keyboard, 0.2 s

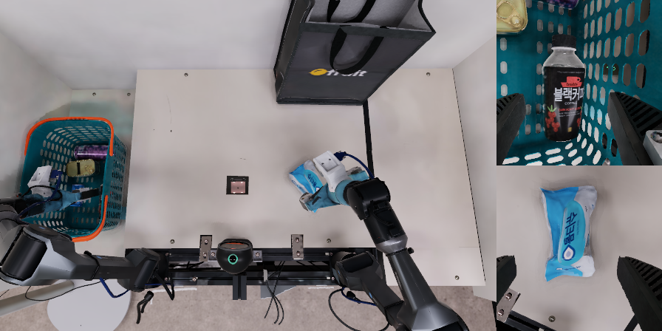R 208 816 111, -11 97 21, 87 -1 49, 94. L -514 949 110, 35 89 31, 92 -38 5, 76. Camera 1095, 0 98 21, 100 0 0

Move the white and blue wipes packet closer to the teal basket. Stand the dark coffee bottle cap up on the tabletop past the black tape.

R> f3 L> a1 f2 x1
